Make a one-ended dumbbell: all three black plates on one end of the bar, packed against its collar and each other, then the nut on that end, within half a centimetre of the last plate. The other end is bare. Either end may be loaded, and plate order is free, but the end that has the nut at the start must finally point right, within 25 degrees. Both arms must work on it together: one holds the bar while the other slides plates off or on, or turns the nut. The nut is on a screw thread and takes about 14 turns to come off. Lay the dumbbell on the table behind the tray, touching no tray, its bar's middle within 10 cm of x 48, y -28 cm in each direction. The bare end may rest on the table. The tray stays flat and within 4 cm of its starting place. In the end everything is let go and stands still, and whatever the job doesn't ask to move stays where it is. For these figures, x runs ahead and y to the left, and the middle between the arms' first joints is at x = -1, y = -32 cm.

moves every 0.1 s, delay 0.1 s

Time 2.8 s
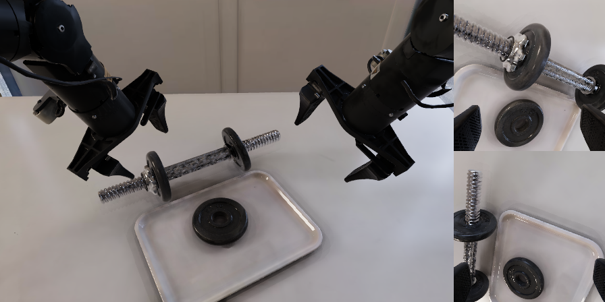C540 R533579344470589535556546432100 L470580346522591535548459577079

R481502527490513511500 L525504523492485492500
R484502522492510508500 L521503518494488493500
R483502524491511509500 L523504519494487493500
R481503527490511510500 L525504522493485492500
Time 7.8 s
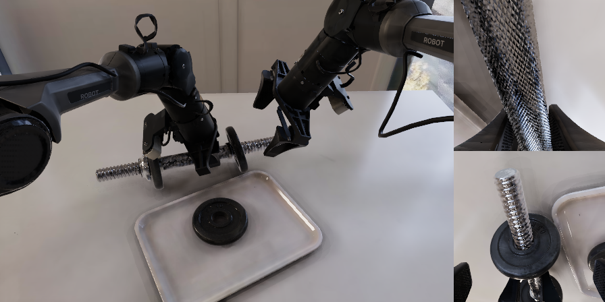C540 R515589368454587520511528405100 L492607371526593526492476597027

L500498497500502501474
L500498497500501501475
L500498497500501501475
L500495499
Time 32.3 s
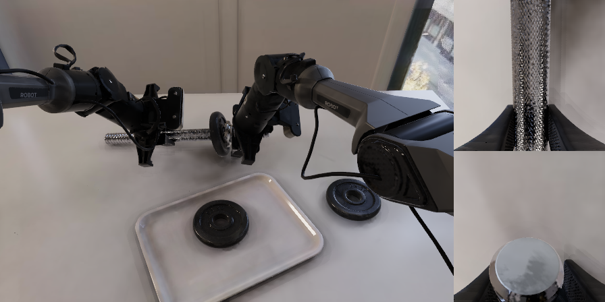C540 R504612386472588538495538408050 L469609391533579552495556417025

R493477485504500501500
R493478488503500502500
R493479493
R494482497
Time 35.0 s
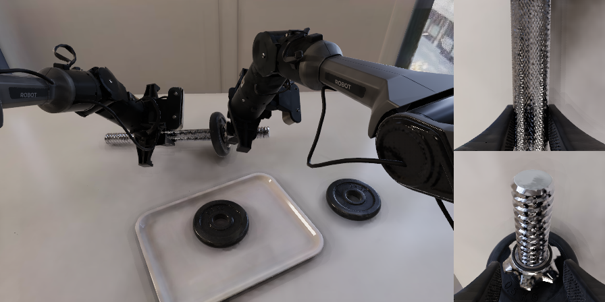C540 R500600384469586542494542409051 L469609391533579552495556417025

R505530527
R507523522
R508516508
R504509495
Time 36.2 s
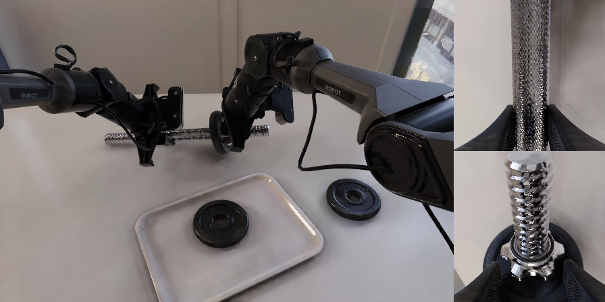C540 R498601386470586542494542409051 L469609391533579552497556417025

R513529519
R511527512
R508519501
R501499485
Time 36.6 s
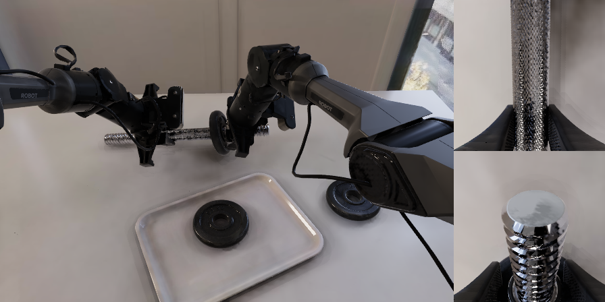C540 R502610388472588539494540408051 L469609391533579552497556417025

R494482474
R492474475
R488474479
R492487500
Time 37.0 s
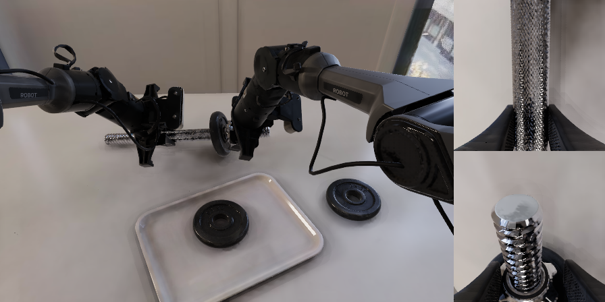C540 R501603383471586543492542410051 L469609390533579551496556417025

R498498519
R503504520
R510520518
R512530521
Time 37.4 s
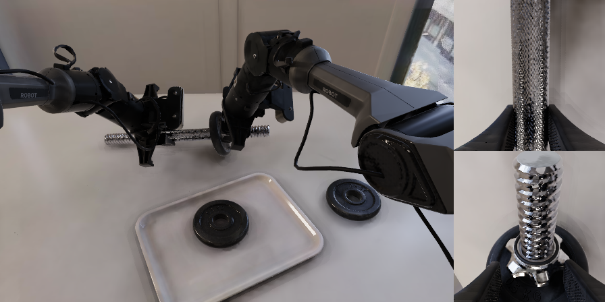C540 R498602386470587540495540409051 L469609391533579552497556417025

R511527514
R508519502
R500498486
R494481474
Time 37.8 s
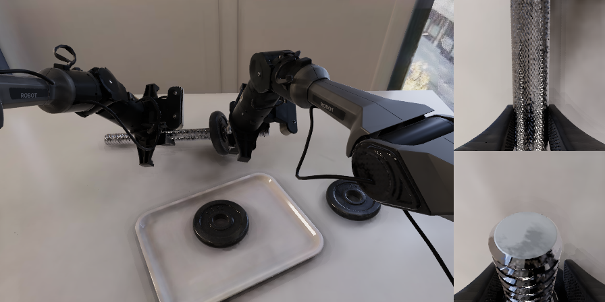C540 R502610387472587541494540409051 L469609391533579552497556417025

R492473475
R489475478
R492488500
R498500519
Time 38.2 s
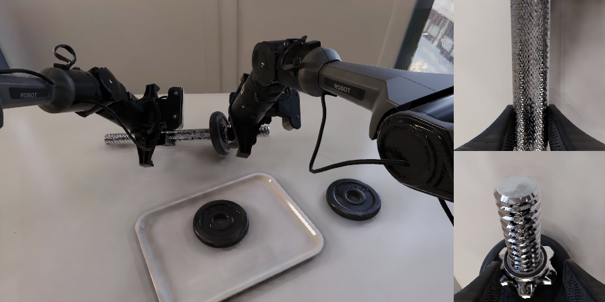C540 R499601382470585543493543410051 L469609391533579552496556417025

R503505520
R510519519
R513528521
R512525513
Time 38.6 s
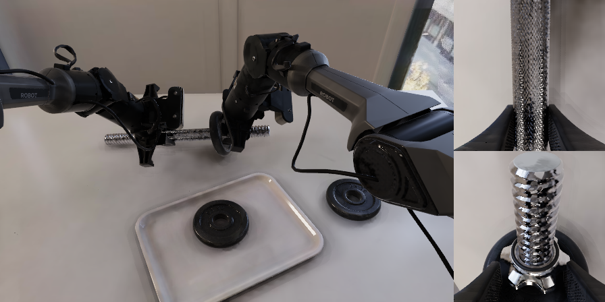C540 R499605387471587539495539408051 L469609391533579552497556417025

R508519502
R501499486
R494482475
R492474475
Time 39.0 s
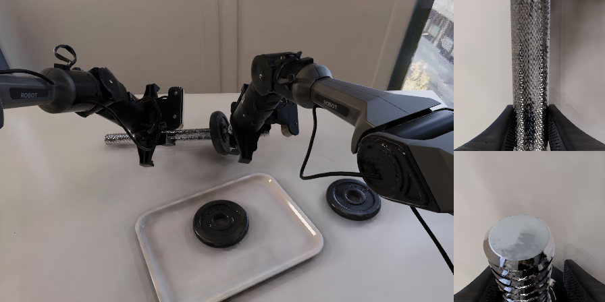C540 R503608386472586542493542410051 L469609391533579551496556417025

R489475478
R493488499
R499500519
R504505521
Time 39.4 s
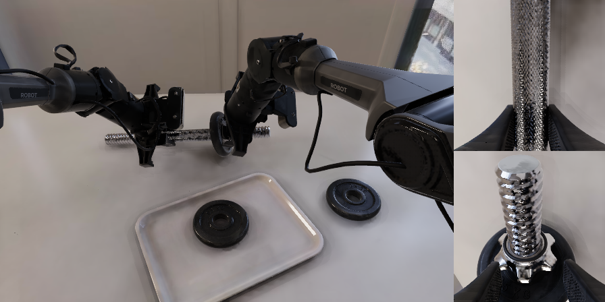C540 R498600384469585543494543410051 L469609390533579551496556417025

R511520519
R514529522
R512527514
R510522504
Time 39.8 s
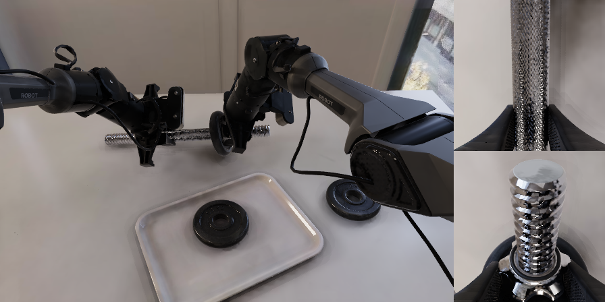C540 R500608388471588539495539408051 L469609391533579552497556417025

R501501487503500501500
R494482475503500502500
R492473475
R490475478
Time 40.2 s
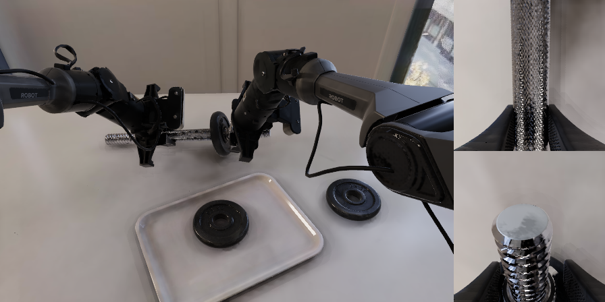C540 R502604384471585543492543410051 L469609390533579551496556417025

R494489500
R500501519
R504506520
R510520518497500499500
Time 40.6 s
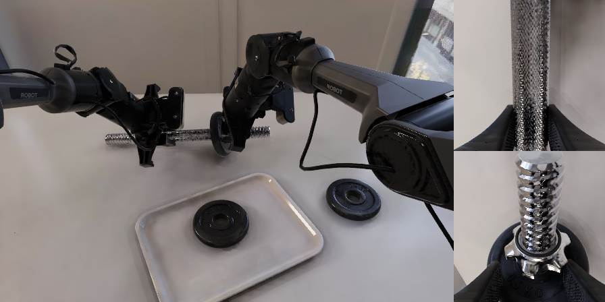C540 R498601385469586541494542409051 L469609390533579551496556417025

R514529521
R514530514
R513530505
R510520491
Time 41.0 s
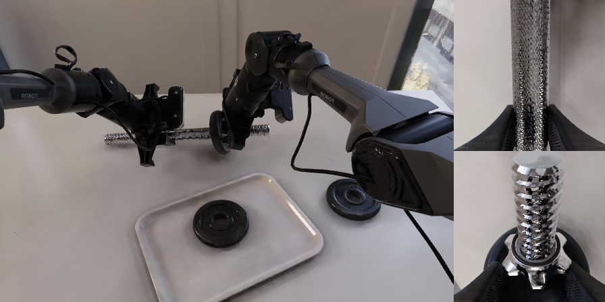C540 R500606387469587539494540408051 L469609391533579552498556417025

R503498478
R496479476
R494476478
R496488500
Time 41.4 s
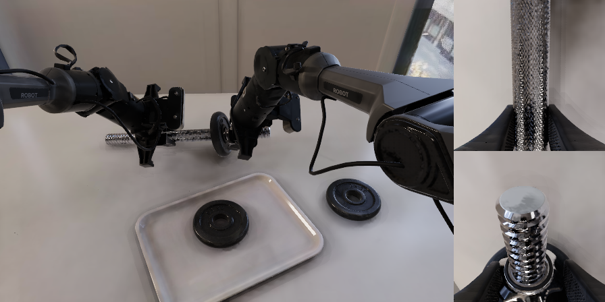C540 R501602383470585543492543410051 L469609390533579551495556417025

R501500519
R504505520
R511519518
R515529521
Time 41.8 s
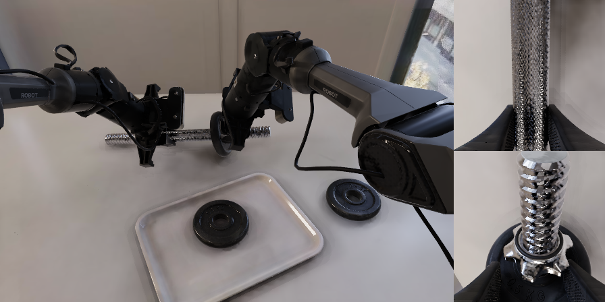C540 R498601385469586540495540409051 L469609390533579551496556417025

R514528514
R514528505
R510516491
R501493477
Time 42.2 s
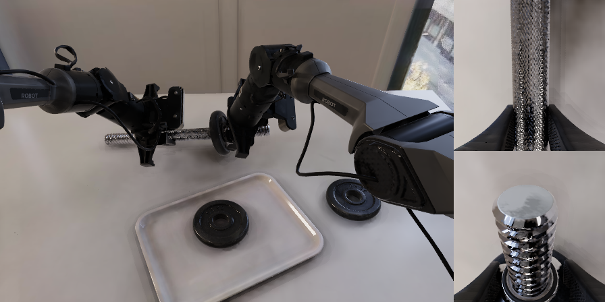C540 R502609387470586541493541409051 L469609391533579552497556417025

R496474481
R494470490
R494482495
R498491497
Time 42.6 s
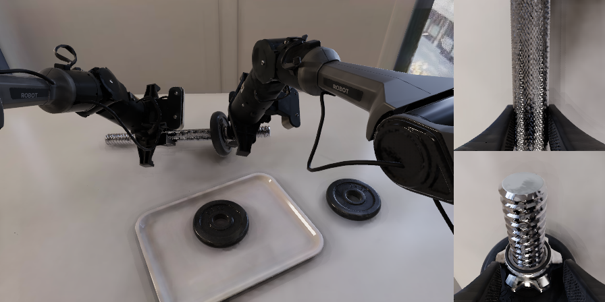C540 R500600383470586542493542409051 L469609391533579552496556417025

hold
R501501499
R501501500
hold
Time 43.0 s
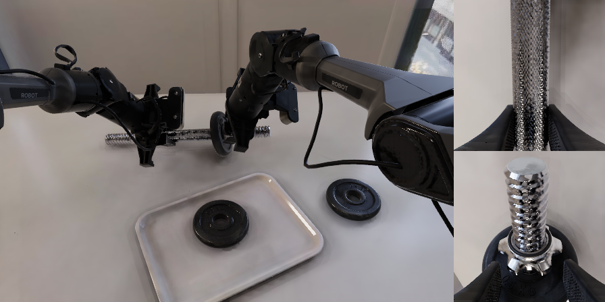C540 R500600383470586541494541409051 L469609391533579552496556417025

hold
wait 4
R504509505
R507517510
R509524521
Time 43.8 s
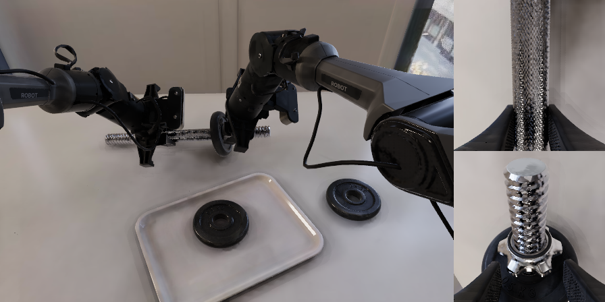C540 R500602383470586540494541409051 L469609391533579552496556417025

R510527530
R507518524
R506510509
R503502497
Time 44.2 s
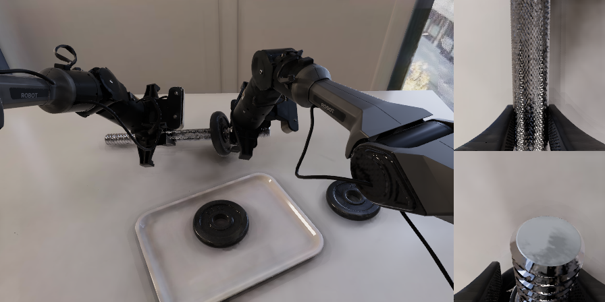C540 R503611389472588539495539408051 L469609391533579552496556417025

R498488483503500501500
R492476473503499502500
R489469476503499502500
R486469479
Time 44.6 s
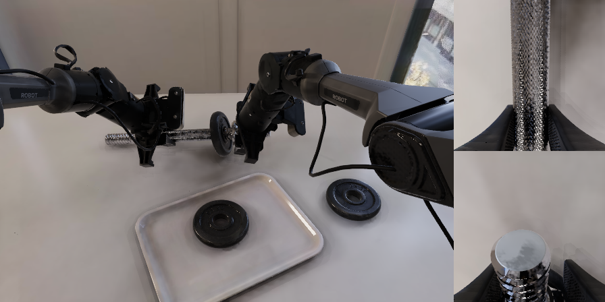C540 R505606385472586542492542409051 L469609390533579551496556417025

R489483499
R495496518
R498502518
R506516518
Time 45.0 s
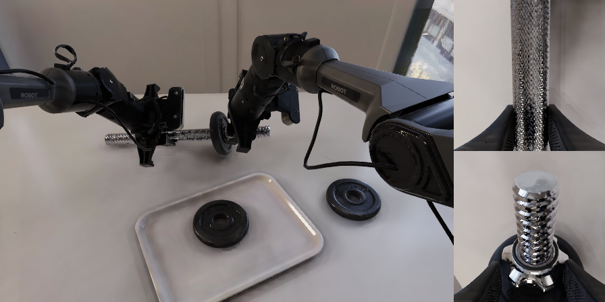C540 R501603385471587539495540408051 L469609391533579552496556417025

R509522523
R508519513
R507511502503501502500
R500493486503501502500
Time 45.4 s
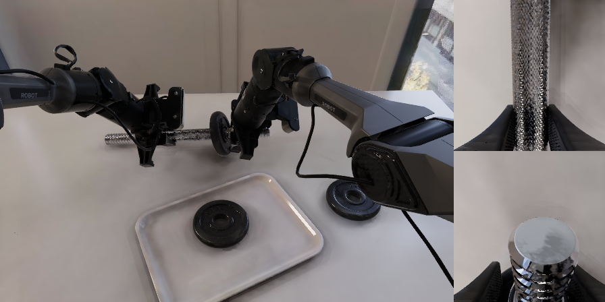C540 R504612388472588539495539408051 L469609391533579552496556417025

R492476474503500502500
R489468476503499502500
R487470479
R490485499
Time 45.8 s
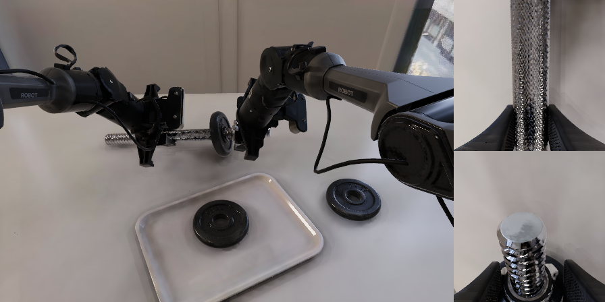C540 R504603384471586543492542410051 L469609390533579551496556417025

R496497518
R500502519
R507516518
R510522522
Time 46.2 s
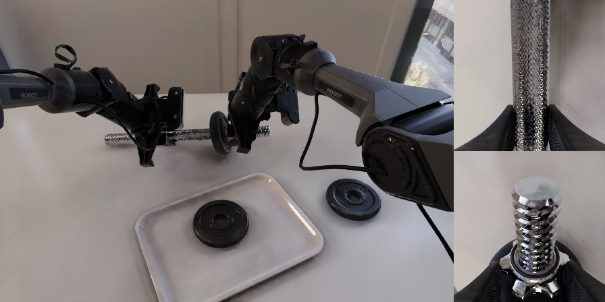C540 R502605386471587539495539408051 L469609391533579552496556417025

R508518513
R507512502503501502500
R500493486503501502500
R492477474503500502500
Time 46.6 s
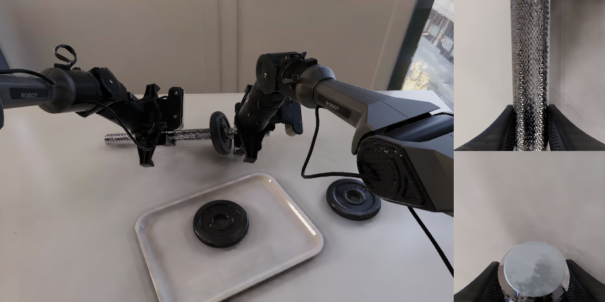C540 R505612387473588540494540408051 L469609391533579552496556417025

R489468476502499502500
R487470478
R492485499
R498497518
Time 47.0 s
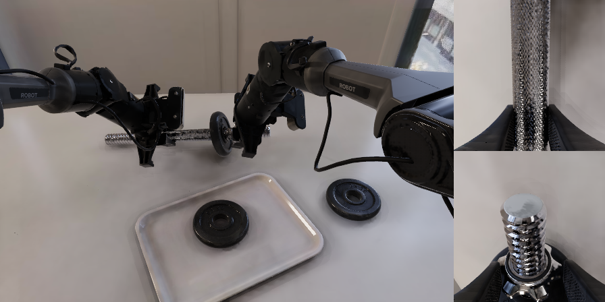C540 R502602383470586542493542410051 L469609390533579551496556417025

R501503519
R508516518
R511523523
R509519513503500501500
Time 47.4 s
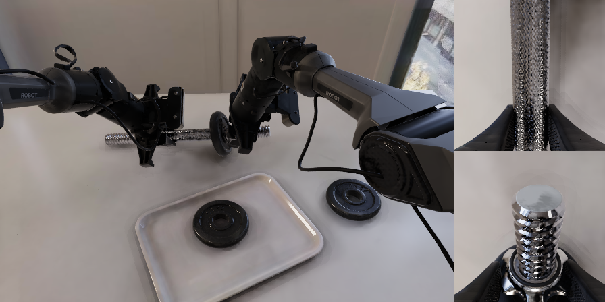C540 R502607387471588538495538408051 L469609391533579552496556417025

R507512503503501502500
R500493486504501502500
R492476474503500502500
R489468476503499502500
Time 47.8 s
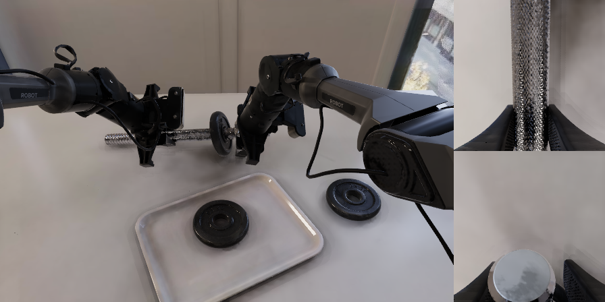C540 R506609386472587541493541409051 L469609390533579551496556417025

R487469479
R491484499
R498498518
R501503519
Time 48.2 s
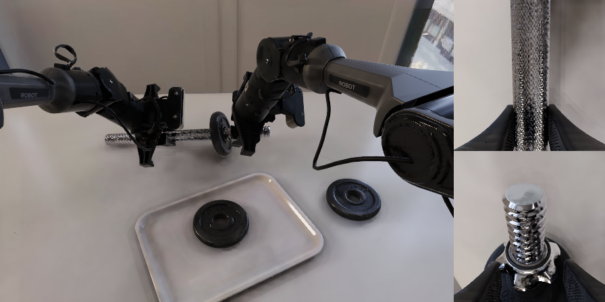C540 R502601385470586542494542409051 L469609390533579551496556417025

R508516519
R511522523
R509518513503501501500
R507511502503501502500
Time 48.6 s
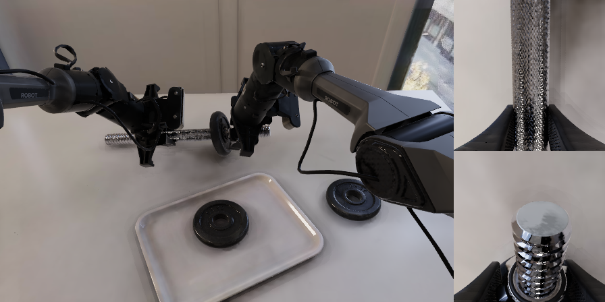C540 R504610388472588538495538408051 L469609391533579552496556417025

R500493486503500502500
R493477474503499502500
R489468476503499502500
R488470479
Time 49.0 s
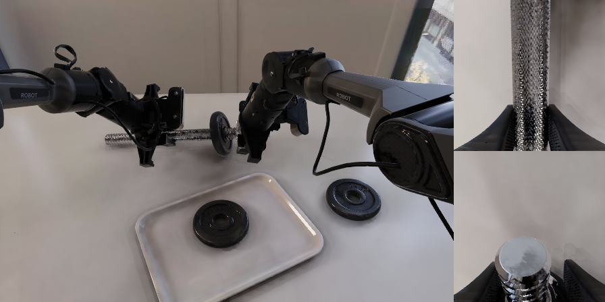C540 R506606385472586543493542410051 L469609390533579551496556417025

R491484499
R497497518
R500502519
R507516518
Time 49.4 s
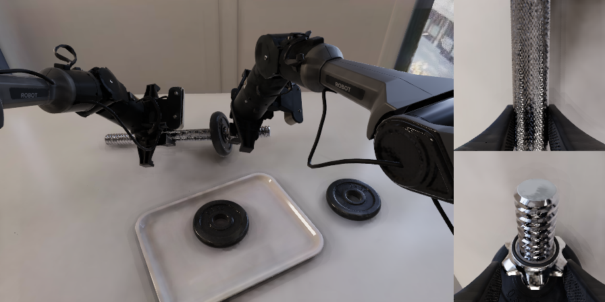C540 R502603385471587539495540408051 L469609391533579552496556417025

R511523523
R509519514503501501500
R507512503503501502500
R500493486503500502500
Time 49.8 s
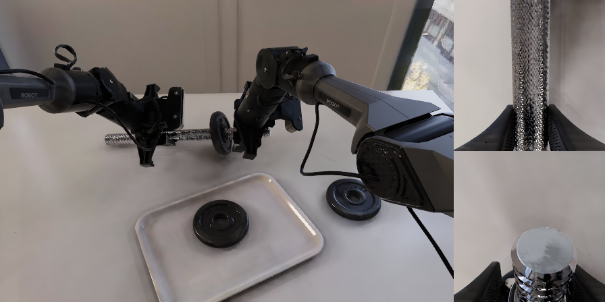C540 R506611388472588539494539408051 L469609391533579552496556417025

R492477474503499502500
R489467476503499502500
R488470478
R491485499
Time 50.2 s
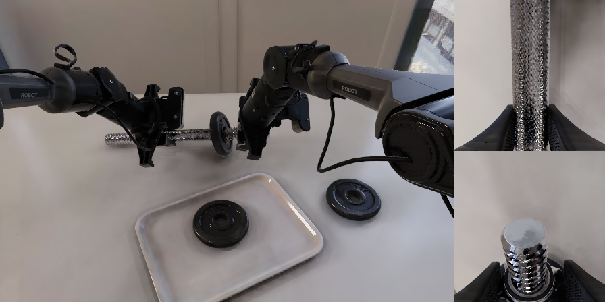C540 R505603383471586543493543410051 L469609390533579551496556417025

R497497518
R500503519
R507516518
R511522523
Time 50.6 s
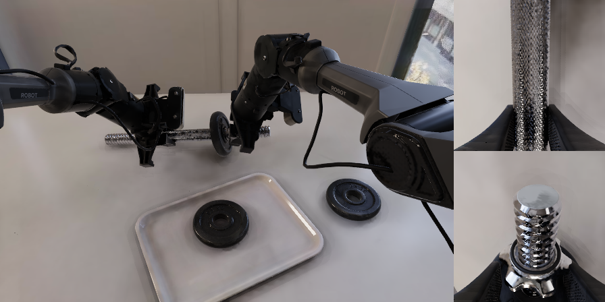C540 R503604386471588538495539408051 L469609390533579552496556417025

R509519514503501501500
R507512502503501502500
R501493486503500502500
R493477474503499502500
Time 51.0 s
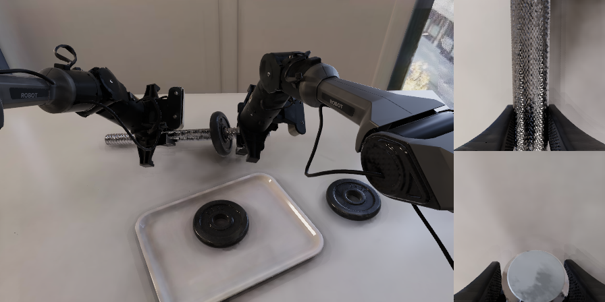C540 R507612387472588539494539408051 L469609390533579552496556417025

R489465482503499502500
R488464490
R490477496
R495486497
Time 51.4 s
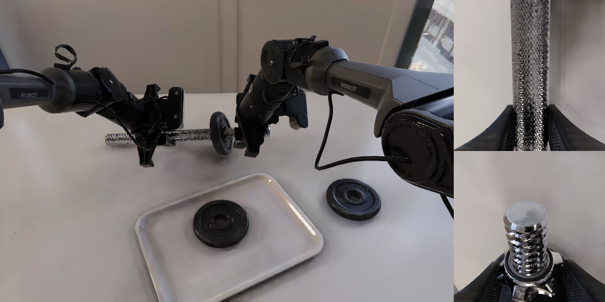C540 R503601383470586541494541409051 L469609390533579551496556417025

R499494499
R500497499
R499497499
R499497500
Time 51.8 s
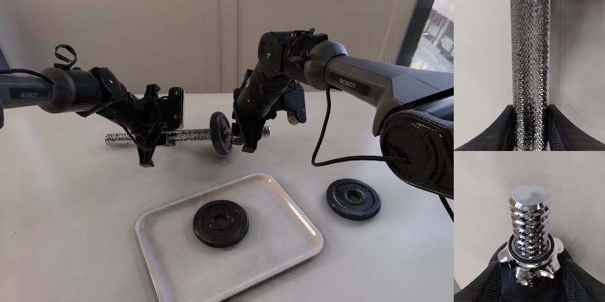C540 R503600383470586541494541409051 L469609390533579551496556417025

R499497500
R499497500
R499497500
R499498500
R499498500
R499498500
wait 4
R504507503
R509514506
R511522518
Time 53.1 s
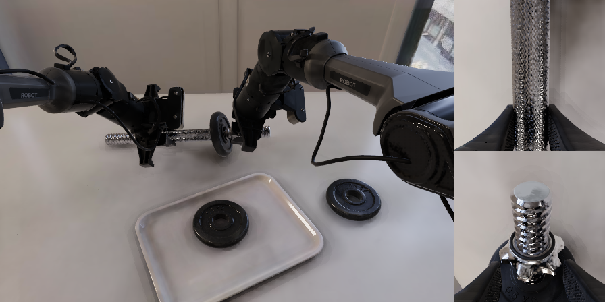C540 R503600383470586541494541409051 L469609390533579551496556417025

R513531528
R512528526
R512520513
R509510501
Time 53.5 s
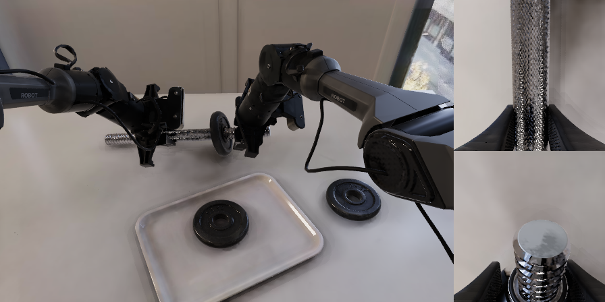C540 R506609388471588539495539408051 L469609391533579552496556417025

R502495486503501501500
R497483474
R493475476
R491476480
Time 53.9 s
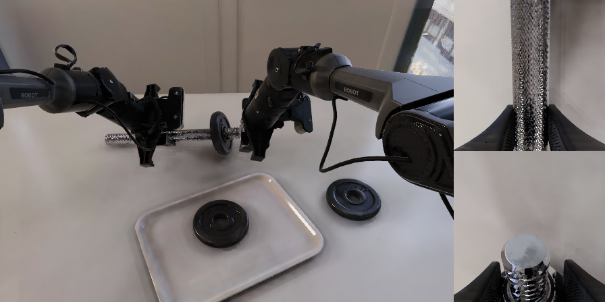C540 R507603384471586543493543410051 L469609390533579551496556417025

R495491501
R503505521
R508510522
R513526520497500499500
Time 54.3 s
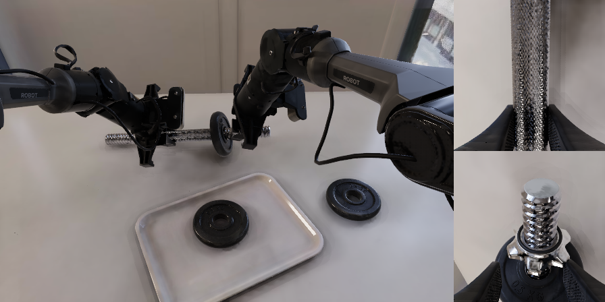C540 R503599385469586541495542409051 L469609391533579552496556417025

R516537524
R516535516
R518527507
R510504489
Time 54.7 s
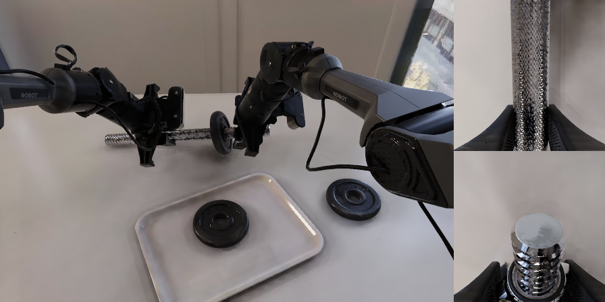C540 R507609388471587539495540408051 L469609391533579552497556417025

R498485474
R493474476
R491476479
R496492500
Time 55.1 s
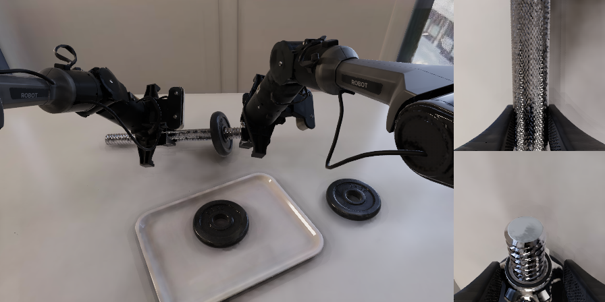C540 R506601382469585543494543410051 L469609390533579552496556417025

R503505521
R507510523
R513525521497501499500
R516536524
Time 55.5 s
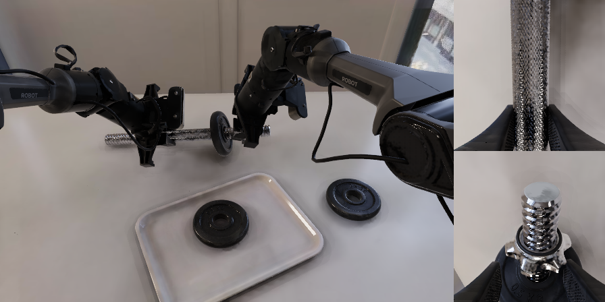C540 R503600385469586539496540409051 L469609391533579552497556417025

R516534516
R517526506502503500500
R509503489503502500500
R498485474
